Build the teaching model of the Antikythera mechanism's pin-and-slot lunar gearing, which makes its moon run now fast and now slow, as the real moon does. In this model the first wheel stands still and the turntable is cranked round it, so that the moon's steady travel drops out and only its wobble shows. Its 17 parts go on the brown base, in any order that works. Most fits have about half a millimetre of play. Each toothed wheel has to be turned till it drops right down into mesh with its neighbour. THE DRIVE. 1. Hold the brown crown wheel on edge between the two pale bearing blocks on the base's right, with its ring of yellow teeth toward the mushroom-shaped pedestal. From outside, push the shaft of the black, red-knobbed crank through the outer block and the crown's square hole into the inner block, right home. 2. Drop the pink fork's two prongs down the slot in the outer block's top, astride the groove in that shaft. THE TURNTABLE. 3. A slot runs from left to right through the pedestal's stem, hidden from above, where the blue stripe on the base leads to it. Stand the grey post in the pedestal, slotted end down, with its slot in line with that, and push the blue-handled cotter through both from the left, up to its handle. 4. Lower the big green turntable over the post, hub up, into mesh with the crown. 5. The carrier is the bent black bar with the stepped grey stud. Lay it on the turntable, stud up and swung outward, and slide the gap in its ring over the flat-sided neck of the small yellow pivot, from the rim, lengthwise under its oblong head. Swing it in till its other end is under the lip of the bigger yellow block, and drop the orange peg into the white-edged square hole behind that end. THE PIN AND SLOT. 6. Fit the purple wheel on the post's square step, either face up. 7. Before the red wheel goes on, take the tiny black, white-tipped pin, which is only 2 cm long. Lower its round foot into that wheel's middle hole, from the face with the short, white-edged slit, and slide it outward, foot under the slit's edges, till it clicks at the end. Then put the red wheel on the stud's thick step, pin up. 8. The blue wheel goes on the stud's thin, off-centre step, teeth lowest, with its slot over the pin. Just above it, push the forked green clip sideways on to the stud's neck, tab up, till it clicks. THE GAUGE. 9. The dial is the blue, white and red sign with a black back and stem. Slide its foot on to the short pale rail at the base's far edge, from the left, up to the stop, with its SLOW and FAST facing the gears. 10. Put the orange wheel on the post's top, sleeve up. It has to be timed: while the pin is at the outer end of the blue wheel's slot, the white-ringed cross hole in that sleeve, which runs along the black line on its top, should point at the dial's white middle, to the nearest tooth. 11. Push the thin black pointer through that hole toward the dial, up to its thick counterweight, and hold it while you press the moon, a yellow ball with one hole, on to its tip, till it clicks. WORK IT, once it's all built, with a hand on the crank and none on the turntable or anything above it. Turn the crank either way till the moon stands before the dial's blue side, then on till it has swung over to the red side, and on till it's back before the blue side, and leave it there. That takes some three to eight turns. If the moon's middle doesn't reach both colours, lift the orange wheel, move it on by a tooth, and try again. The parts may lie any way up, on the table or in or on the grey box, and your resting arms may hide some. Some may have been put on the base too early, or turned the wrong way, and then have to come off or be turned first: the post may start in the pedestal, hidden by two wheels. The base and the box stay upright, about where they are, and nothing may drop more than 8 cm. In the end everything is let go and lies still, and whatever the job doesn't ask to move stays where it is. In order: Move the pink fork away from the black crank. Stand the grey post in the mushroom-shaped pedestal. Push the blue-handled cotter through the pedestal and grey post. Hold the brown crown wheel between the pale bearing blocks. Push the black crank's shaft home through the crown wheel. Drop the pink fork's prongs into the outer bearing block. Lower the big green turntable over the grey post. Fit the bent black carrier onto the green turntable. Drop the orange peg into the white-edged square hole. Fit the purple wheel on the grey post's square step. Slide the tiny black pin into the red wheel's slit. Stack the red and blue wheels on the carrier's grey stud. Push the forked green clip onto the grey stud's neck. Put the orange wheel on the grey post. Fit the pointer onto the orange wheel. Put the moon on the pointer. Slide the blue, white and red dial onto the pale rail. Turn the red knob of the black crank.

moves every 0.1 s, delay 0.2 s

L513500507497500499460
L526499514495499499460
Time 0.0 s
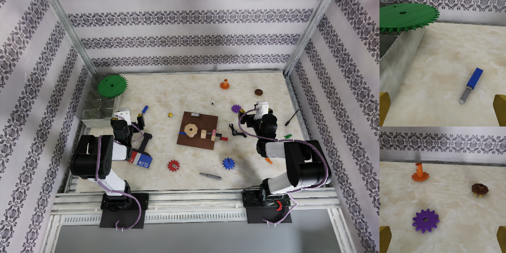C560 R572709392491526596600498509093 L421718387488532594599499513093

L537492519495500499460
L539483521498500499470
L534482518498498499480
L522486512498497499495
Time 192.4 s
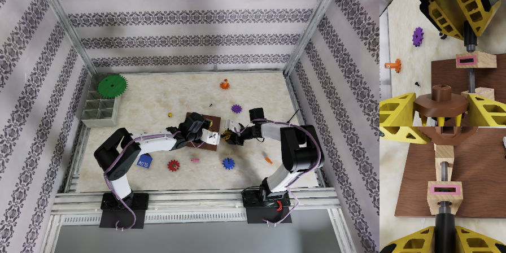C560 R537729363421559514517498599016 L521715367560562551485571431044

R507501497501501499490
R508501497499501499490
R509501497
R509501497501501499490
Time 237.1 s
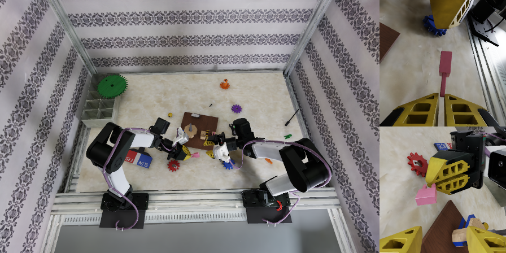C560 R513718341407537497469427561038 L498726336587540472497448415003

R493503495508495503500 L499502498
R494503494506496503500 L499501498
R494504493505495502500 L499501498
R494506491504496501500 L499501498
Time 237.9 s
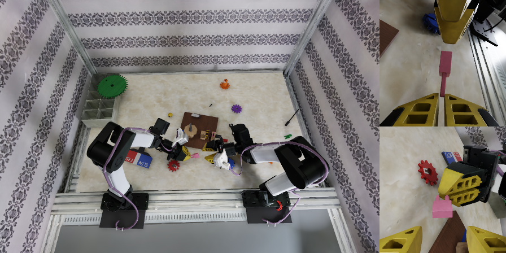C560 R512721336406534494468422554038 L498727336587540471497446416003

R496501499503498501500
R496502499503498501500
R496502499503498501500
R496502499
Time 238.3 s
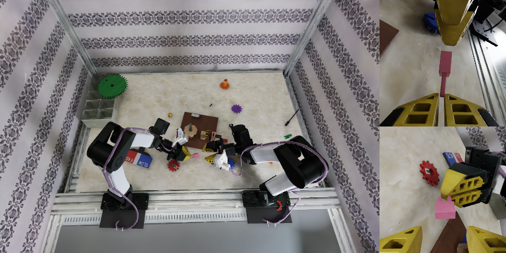C560 R512721336406534494468421553038 L498727336587540471497446416003

R497500499
hold
hold
hold
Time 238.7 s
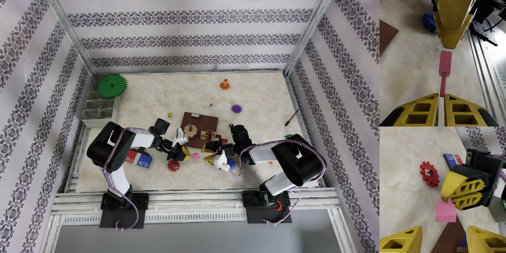C560 R511721336406533493468420550038 L498727336587540471497447416003

hold
hold
R497503501499501499500
R493505503
R489505504
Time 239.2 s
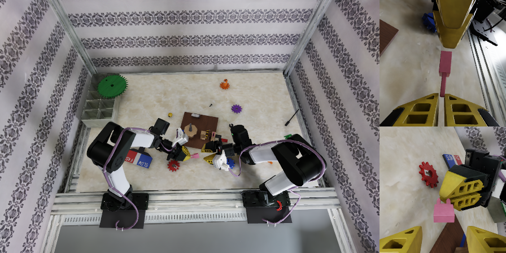C560 R510721336406533493468419550038 L498727336587540471497447416003

R488503507499504499500
R488500511501505500500
R489499513501506500500
R490500513501506500500
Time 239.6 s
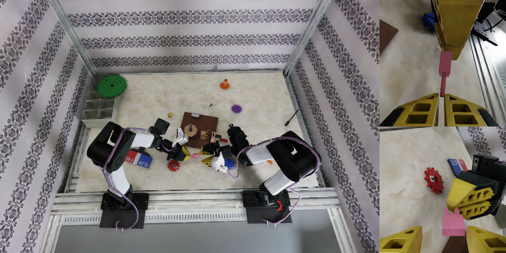C560 R507723333406533490466421550038 L498727336587540471497447416003

R490499512501505500500
R490500511501504499500
R492499511501505499500
R494498512501505499500
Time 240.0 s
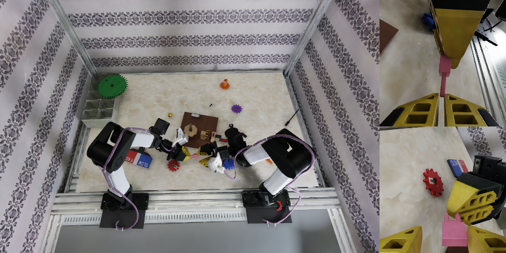C560 R505725333406533490466421551039 L498727335587540471497446416003

R495497513501505499500
R496497513501505500500
R496497513501505500500
R496497513501504500500
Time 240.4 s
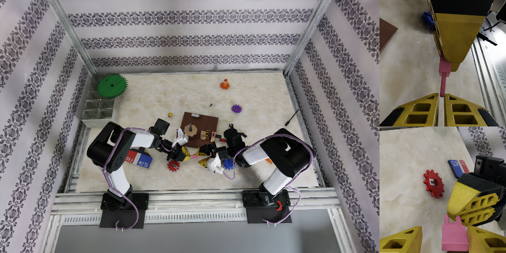C560 R504725333406533490466421551039 L498727335587540471497446416003

R497496511501504500500
R498496508
R500499504
R500499502
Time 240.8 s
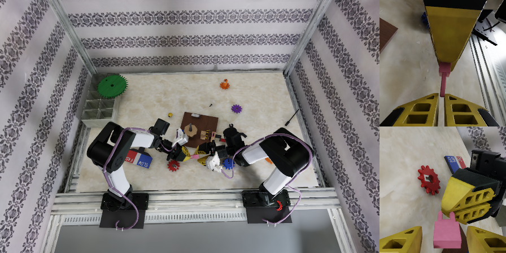C560 R503724336406534494468421552039 L498727335587540471497446416003

hold
hold
hold
hold
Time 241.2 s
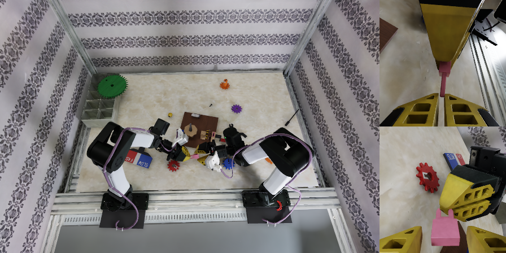C560 R503725336406534494468421552039 L498727335587540471497446416003

R501499500
hold
hold
R500500499500499501480
R500500499500499501480
R500500499500499501489
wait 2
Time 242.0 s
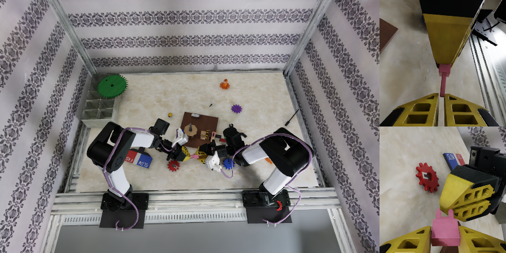C560 R503725336406534494468421552022 L498727335587540471497446416003

hold
hold
hold
R500499498500499500489
R500499498500499500489
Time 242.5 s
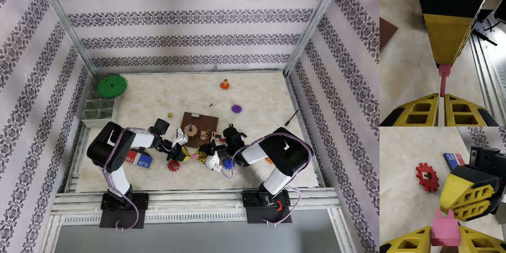C560 R503725336406534494468421552022 L498727335587540471497446416003

R500499498500499500490
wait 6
L501499501501500499514
L501499501501500499510
L501499501501500499506
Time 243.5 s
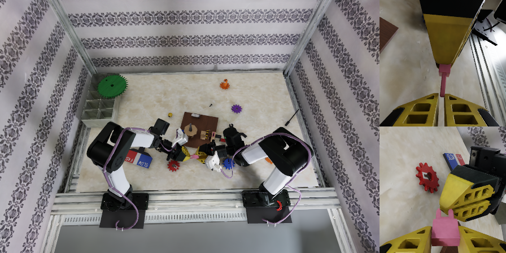C560 R503725336406534494468420552021 L498727335587540471497446416005

hold
R501501502
R501501502
R501502502
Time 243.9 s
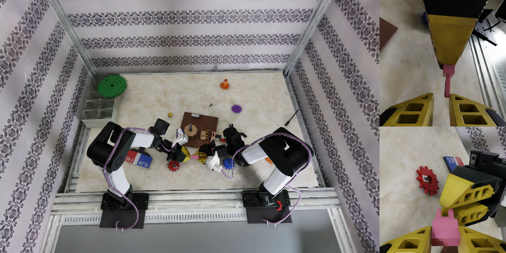C560 R503724335406533492468420551021 L498727335587540471497446416012

R501502502 L495498501
R500502502 L490497501502501500500
R501502502 L484494500
R500501502 L481492501
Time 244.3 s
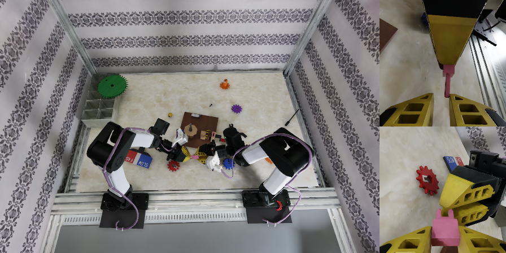C560 R503724335406533493468420551021 L497727335587540471496448415012

R500501501 L482490500499502500500
L486489499
R500500502 L489489498497501500500
L489491497495500500500
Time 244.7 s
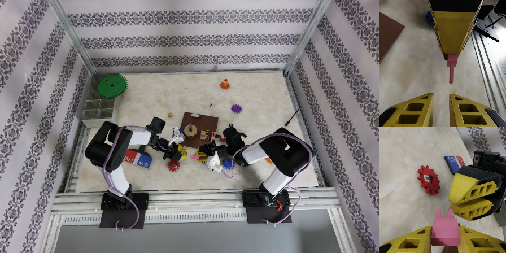C560 R503724335406534492468421552021 L493726338587541472496451413012

L489492497495499500500
L490490500495499500500
L492489500496500499500
L495490498496500499500
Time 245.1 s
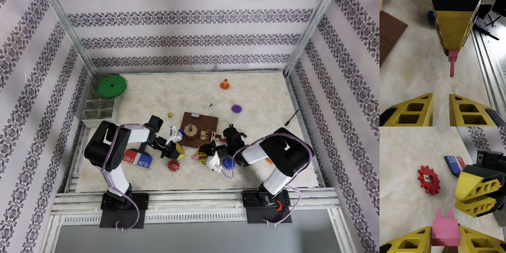C560 R503724335406534492468421552021 L491726339587541473497450413012

L496492495495500499500
L496493494495500499500
L496493495495500499500
L496493495495500499500
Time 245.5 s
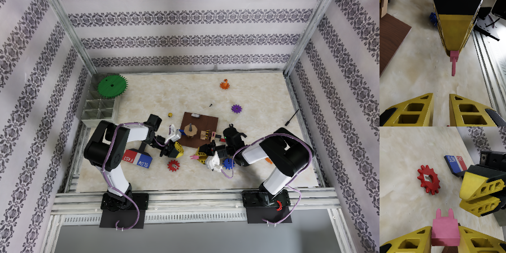C560 R503725335406534493468421552021 L490725339587541473497450413012

L497494496495500500500
L499495496497500500500
L499497497
L500498498
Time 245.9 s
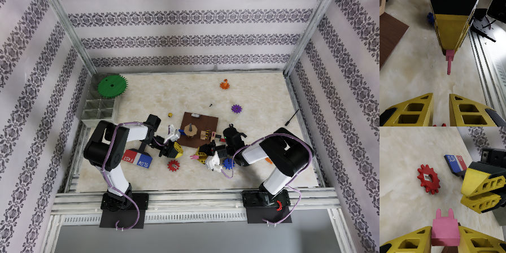C560 R503725335406534493468421552021 L489724339587540472497448415012

hold
hold
hold
R497499514494504496490 L495495509503496498500
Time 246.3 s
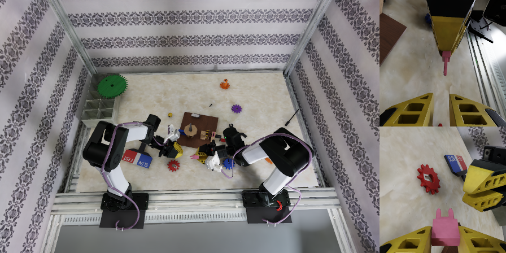C560 R503725335406534493468421552021 L489723338587540472496447415012

R493499527489508491490 L489489518506493496500
R491492535485511487490 L484484525509489495500
R494491532481512485490 L482484526510489495500
R498492525479512484490 L483486523510490495500
R502489519478512484490 L481488521510489495500
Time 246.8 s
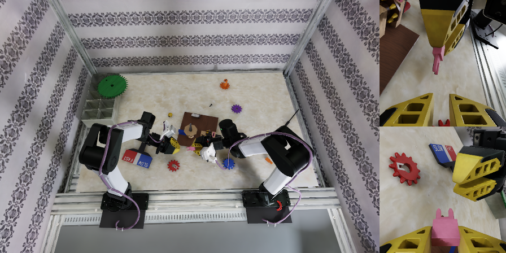C560 R498718347408538499468424557021 L485718345591538483503454412012

R505485516478512483490 L480489521511489495500
R507483512479511484490 L480489520511489496500
R510478508480511485490 L480487521511489496500
R514476503480511485490 L479487520511489496500
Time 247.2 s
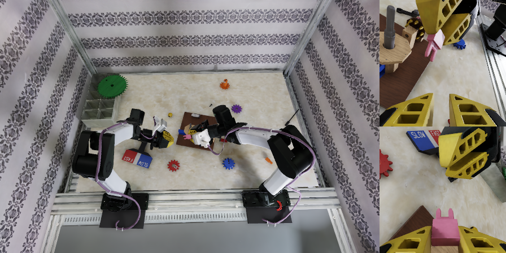C560 R495708358413549504467437570021 L477712352594535500514464408012

R516475500481511485490 L478487518511489497500
R519471496481512485490 L476486518512489497500
R523470492481512484490 L475485517513489497500
R524474488482511485490 L477487515512490498500
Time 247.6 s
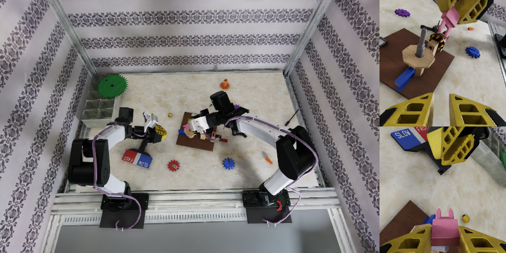C560 R496697362418557506468447578021 L470707357594532514523472407012

R529474484481513483490 L473484515514488498500
R533474480480514482490 L468481516516487499500
R537476477480516480490 L465480514516486499500
R539480475479516479490 L467481513516487500500
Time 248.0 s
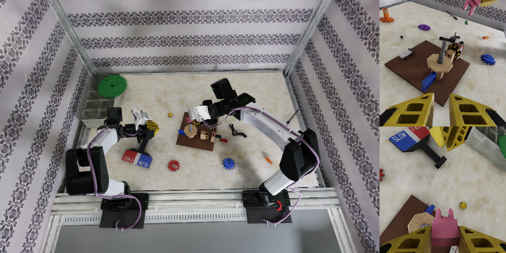C560 R501683363428569509473460588021 L459699362591527533537486408012

R540492474479517478490 L474487508512490501500
R539500474479516478490 L480491506510492501500
R536513478480517477490 L489497504507495501500
R533520483480517477490 L495501503504497501500
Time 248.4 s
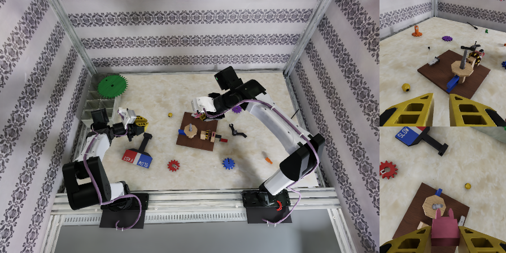C560 R509675360438578511481472594021 L451694364586523545547496412012

R528531490481517476490 L498504503
R524539496482517476490 L498504504
R521548500483516476490 L498504503
R519551502485516476490 L498504504
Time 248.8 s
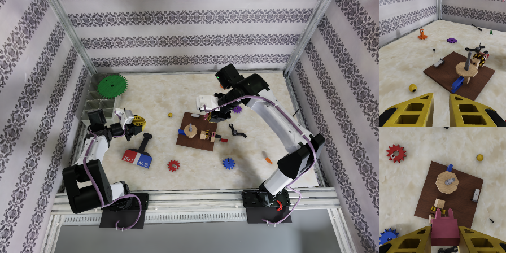C560 R516679360455589510493486599021 L450693364586522546548497412012

R514539499488511481490 L498504503
R513541498489511481490 L498503503
R514545497490511480490 L498502503
R512541495490509482490 L498502503
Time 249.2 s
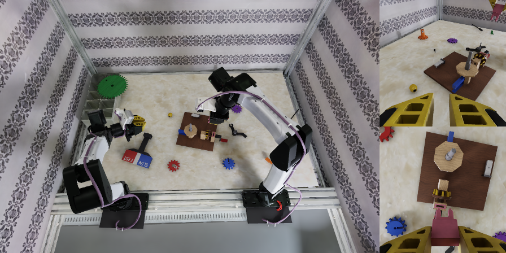C560 R520689364471595508505493600021 L450693364586521547548499413012

R514547493489509480490 L499502502
R515547493490508480490 L499503501
R515545492490507481490 L499503501
R513542491491506483490 L499503501
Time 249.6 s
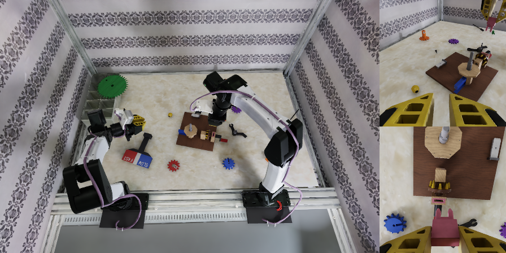C560 R522700366487599504515498599021 L449693364585521548549500413012

R511536492493505486490 L499503501
R509532491493504488490 L499503501
R508528490494502489490 L500502500
R507527489493501490490
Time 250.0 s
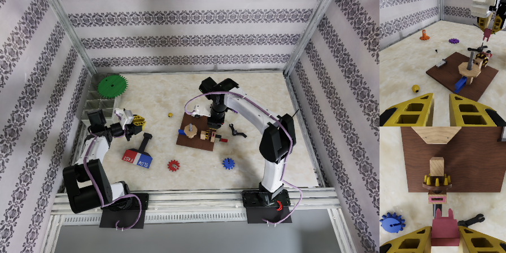C560 R524707367494600503520498598021 L449694365585521548549500413012

R507526487493500491490
R507525487493500492490
R507525486493499492490
R507525486493499493490
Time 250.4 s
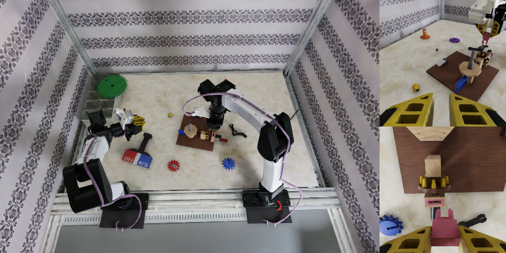C560 R524710367497600503521498598021 L449694365585522548549500413012

R507524486493499493490
R506521486493499493490
R506518487493499493490
R506516487493499493490
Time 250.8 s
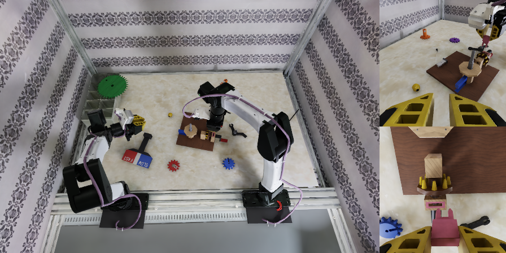C560 R524713367498600502521498598021 L449694365585522548549500413012

R506516486493499493490
R506515486494499493490
R506515486494499493490
R506513487494499494490
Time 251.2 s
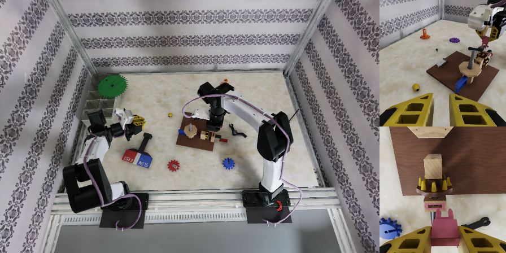C560 R524713367498600502521499598021 L449694365585522548549500413012

R506509490495500496490
R506503493497500497490
R505500495498500498490
R504499496
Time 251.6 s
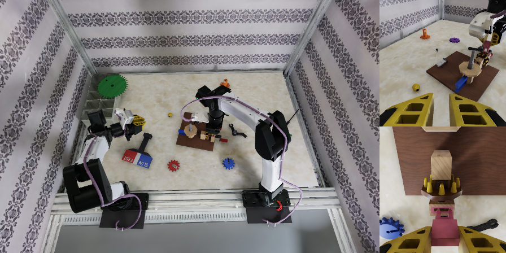C560 R525717365502600498520501598021 L449694365585522548549500413012

R502499497
R501499498
hold
hold
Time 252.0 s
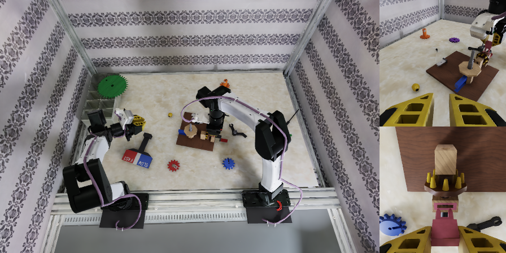C560 R526717364504600497520502598021 L449694365585522548549499413012

hold
R500500502501501501490
R500502504502501502490
R501503504502501502490
R500503504503501503490
R497501506504501504490
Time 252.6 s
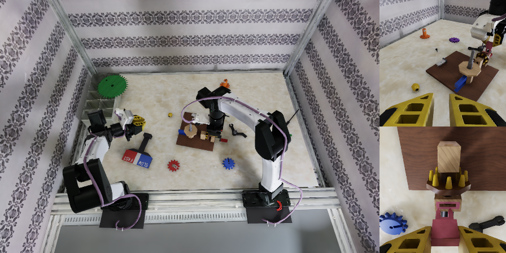C560 R527718362505600495520504598021 L449694365585522548549499413012

R497502506504500504490
R497502507503500503490
R497503507503500503490
R497504507503500503490
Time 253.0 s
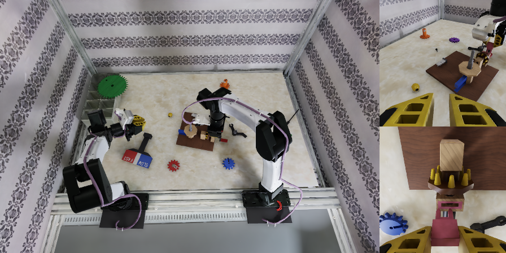C560 R527718362504600496520503598021 L449694365585522548549499413012

R497504506503500503490
R497505506502500503490
R496506506502500502490
R496506506502500502490
R496506506502500502490
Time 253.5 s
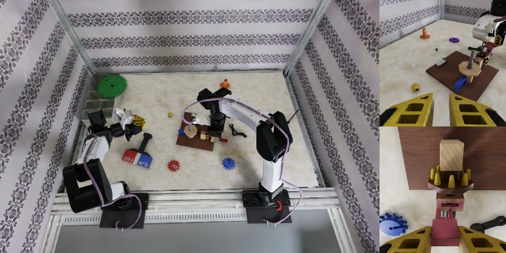C560 R527718362504600497520502598021 L449694365585522548549499413012

R497506507502501502490
R497506507502501502490
R497506507502501502490
R497506506
R497506506
R497506505
R497506505
R497506505
R498506505
R498506505
R497506505
R497506505
R497506505
R499502503502500503490
R500498500502500503490
R499497502502500503490
R497496504501500503490
R496496506
R494495508501500503490
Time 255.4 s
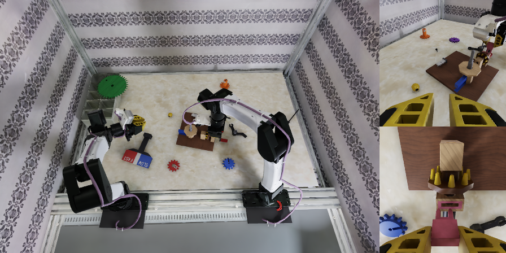C560 R527718362503600498520502598021 L449694365585522548549499413012

R494495508
R494495508
R495495508
R495495508
R496496506
R498497503
hold
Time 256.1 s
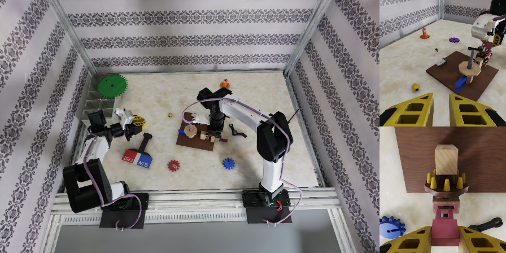C560 R526717364502600499520500598021 L449694365585522548549499413012

hold
hold
hold
hold
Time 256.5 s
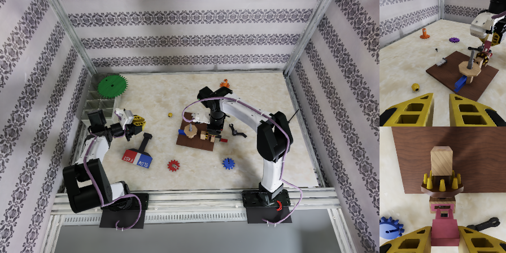C560 R526717364501600499521500598021 L449694365585522548549499413012

hold
hold
hold
R500502499501499500490
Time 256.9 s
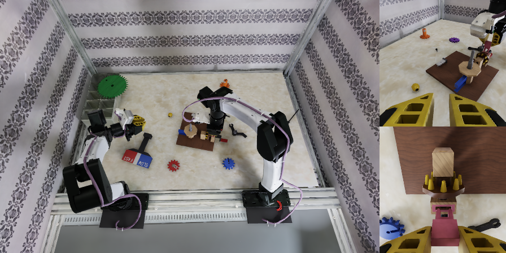C560 R526717364501600499520501598021 L449694365585522548549499413012

R500504499
R500505499
R500506499
R501506500
R502507500
R502507500
R502508499
R501508498
R499508497
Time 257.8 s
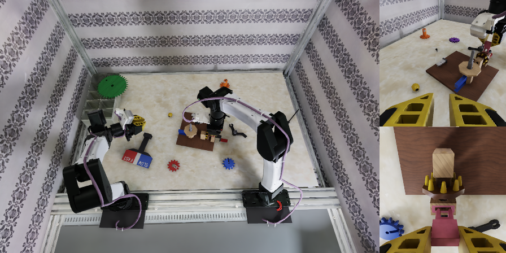C560 R525717364500600499520501598021 L449694365585522548549499413012

R500508498
R500508499
R500507499
R500506499
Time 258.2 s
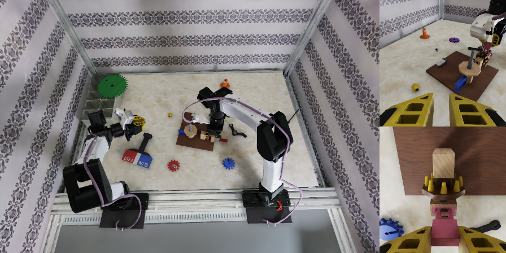C560 R526718364500600499520501598021 L449694365585522548549499413012

R500506499
R500506499
R500506499
R500506498
R501506498
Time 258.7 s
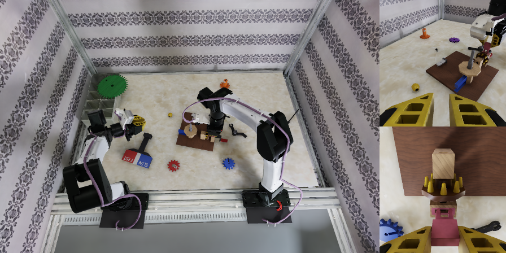C560 R526718364500600499520501598021 L449694365585522548549499413012

R501506498
R501506498
R501506498
R501506498
